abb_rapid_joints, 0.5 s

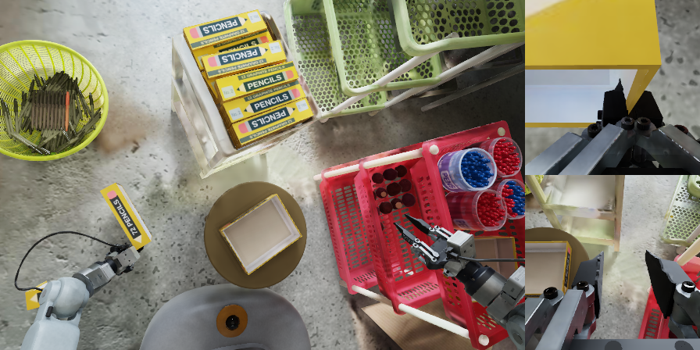R joints -170 24 149 126 88 -43 -22, 403 -333 633, 63 36 -68, 50 -87 0, 33. L joints 70 -43 -10 -79 -10 -3 40, 346 263 117, 36 -58 -73, -87 -49 -4, 2. Camera 442 191 1253, 11 -29 -95, -3 -96 28
T_ROB_R: MoveAbsJ [-170.1,24.4,149.3,126.2,87.9,-42.6,-21.6], vmax, fine, tool0;
T_ROB_R: g_MoveTo 33.4;
T_ROB_L: MoveAbsJ [70.3,-42.6,-9.7,-79.1,-10.1,-3.1,40.3], vmax, fine, tool0;
T_ROB_L: g_MoveTo 2.4;

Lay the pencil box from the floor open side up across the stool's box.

T_ROB_R: g_MoveTo 33.6;
T_ROB_L: MoveAbsJ [70.6,-42.0,-9.7,-80.5,-9.8,-3.0,40.4], vmax, fine, tool0;
T_ROB_L: g_MoveTo 0.0;
